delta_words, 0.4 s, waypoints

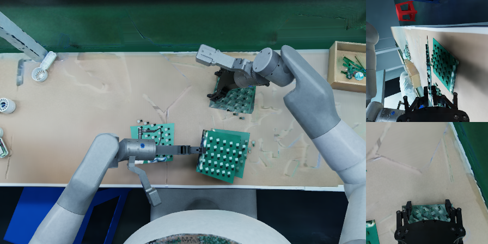R 45 813 281, -48 86 16, 32 0 95, 69. L -2 773 74, 93 37 2, -37 93 7, 7. Camera 853, -7 98 20, 100 7 0

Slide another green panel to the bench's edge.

R left 17 down 26 away 6 tipright 1 open 1 L right 33 down 16 away 13 cw 1 close 7
